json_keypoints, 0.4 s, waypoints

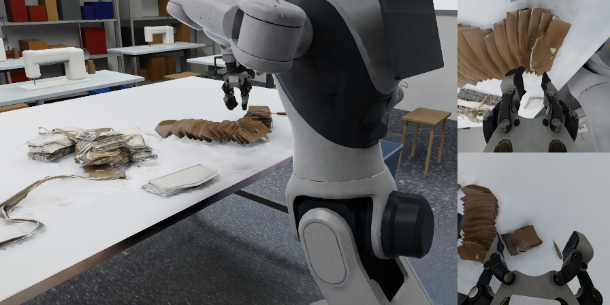R 454 -349 191, 77 20 -61, 27 -96 2, 121. L 370 -109 115, -9 -3 -100, -95 -29 9, 31. Camera -472 891 451, 62 -70 -35, -75 -66 0
{"right": {"points": [362.1, -372.8, 263.7, 435.6, -281.4, 189.1, 472.9, -416.9, 192.2]}, "left": {"points": [380.6, -105.4, 234.3, 345.8, -115.9, 117.1, 394.4, -101.1, 112.5]}}

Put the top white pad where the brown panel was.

{"left": {"points": [348.9, 41.0, 229.1, 312.6, 38.3, 111.7, 364.6, 43.3, 107.3]}}
